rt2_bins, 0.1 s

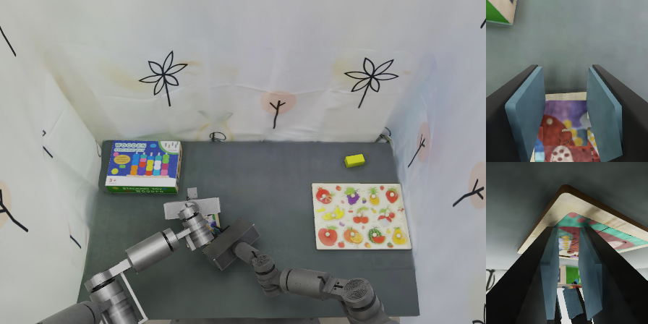R 448 86 24, 52 49 -70, -67 74 1, 13. L 526 146 56, 43 6 -90, 12 -99 -1, 28. Camera 19 -17 1295, 47 1 -88, -1 -100 -2

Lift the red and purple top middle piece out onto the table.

0 128 128 128 128 128 128 212 124 129 130 128 128 126 176
